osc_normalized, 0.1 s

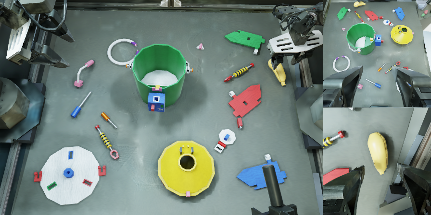R 160 -344 58, 4 3 -100, 24 -97 -2, 53. L 14 218 307, 0 -63 -77, -100 -1 0, 57. Camera -374 3 836, 44 2 -90, 3 -100 -1

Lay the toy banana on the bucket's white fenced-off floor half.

[-0.004, -0.002, -0.003, 0.000, 0.000, 0.000, -0.67, 0.000, 0.000, 0.000, 0.000, 0.000, 0.000, -0.83]
